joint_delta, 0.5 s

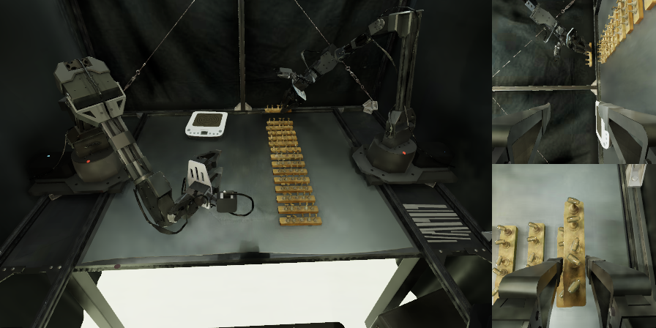R joints -62 16 23 52 43 -98, 333 -163 65, 2 63 -78, 100 -2 1, 22. L joints -47 36 15 78 101 -49, -103 79 134, 87 -50 0, 1 1 -100, 50. Camera -696 24 588, 79 -3 -62, -4 -100 -1

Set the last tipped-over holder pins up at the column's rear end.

R461556463518511450478 L500500500500500500501
